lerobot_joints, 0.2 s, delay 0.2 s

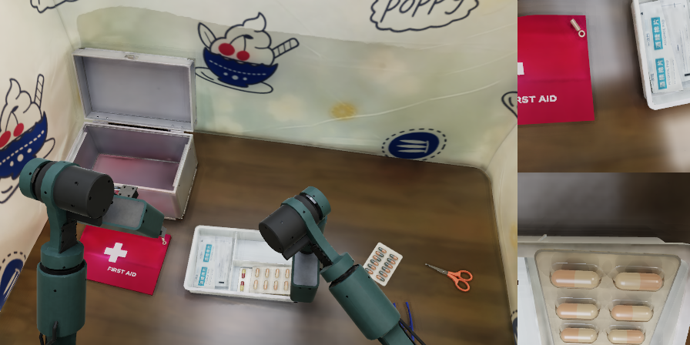R joints 140 -120 60 56 6 -111 -43, 432 -114 51, 0 0 -100, -100 6 0, 68. L joints 37 128 -84 -86 20 124 -5, 458 183 189, 28 -19 -94, -23 -97 12, 79. Camera 63 -44 924, 58 2 -82, 4 -100 0
{"right_j1.pos": 139.7, "right_j2.pos": -119.5, "right_j3.pos": 60.4, "right_j4.pos": 55.6, "right_j5.pos": 6.3, "right_j6.pos": -111.0, "right_j7.pos": -43.4, "right_grip.pos": 79, "left_j1.pos": 37.4, "left_j2.pos": 127.7, "left_j3.pos": -84.2, "left_j4.pos": -86.0, "left_j5.pos": 19.9, "left_j6.pos": 123.5, "left_j7.pos": -5.0, "left_grip.pos": 91}

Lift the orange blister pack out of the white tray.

{"right_j1.pos": 139.7, "right_j2.pos": -119.6, "right_j3.pos": 60.3, "right_j4.pos": 54.9, "right_j5.pos": 6.3, "right_j6.pos": -110.4, "right_j7.pos": -43.4, "right_grip.pos": 79, "left_j1.pos": 37.4, "left_j2.pos": 127.7, "left_j3.pos": -84.2, "left_j4.pos": -86.0, "left_j5.pos": 19.9, "left_j6.pos": 123.5, "left_j7.pos": -5.0, "left_grip.pos": 92}
